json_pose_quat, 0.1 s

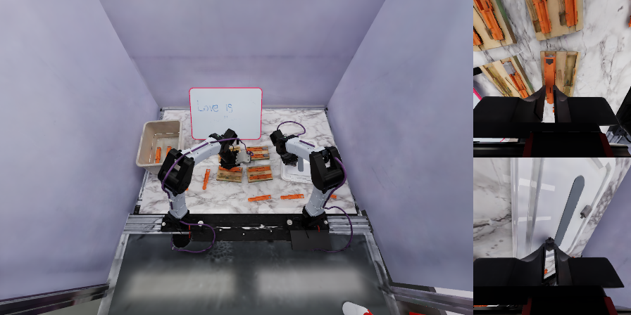R 317 -276 47, 28 -47 -84, 15 -84 52, 18. L 288 72 56, -5 -39 -92, -99 12 1, 18. Camera -169 40 957, 49 0 -87, -1 -100 0
{"right": {"position": [0.317, -0.276, 0.047], "rotation": [0.260, 0.952, 0.111, 0.114], "gripper": 0.018}, "left": {"position": [0.288, 0.072, 0.056], "rotation": [0.151, 0.651, -0.732, 0.130], "gripper": 0.018}}

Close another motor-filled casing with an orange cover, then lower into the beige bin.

{"right": {"position": [0.319, -0.278, 0.046], "rotation": [0.275, 0.946, 0.120, 0.122], "gripper": 0.000}, "left": {"gripper": 0.000}}
